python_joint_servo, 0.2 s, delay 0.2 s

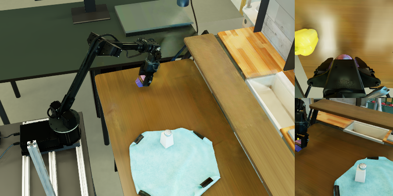R joints 32 42 -13 9 73 24, 319 219 49, -26 -1 -97, 5 -100 -1, 49. Camera 76 -806 1030, 17 68 -72, 97 -24 0
arm.servo_j([0.556, 0.739, -0.227, 0.156, 1.272, 0.425])
arm.gripper.move(0.049)

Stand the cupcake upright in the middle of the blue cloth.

arm.servo_j([0.549, 0.732, -0.223, 0.151, 1.266, 0.426])
arm.gripper.move(0.039)
